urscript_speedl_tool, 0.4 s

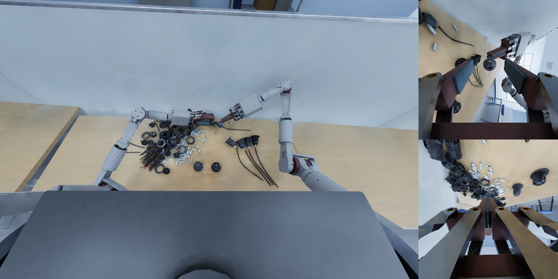R 84 562 439, -82 54 -20, 33 17 -93, 1. L 7 551 425, 95 30 12, 31 -95 -6, 55. Base. Head 0 60. Camera 744, 1 87 49, 100 -1 0

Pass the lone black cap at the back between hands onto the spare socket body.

speedl(in_tool([0.000, 0.000, 0.000, -0.01, 0.00, 0.00]), a=5) # right
rq_move(255) # right
speedl(in_tool([0.007, 0.002, 0.005, -0.01, 0.03, 0.00]), a=5) # left
rq_move(87) # left
set_base([0.000, 0.000, 0.000])
set_head([0.00, 0.00])
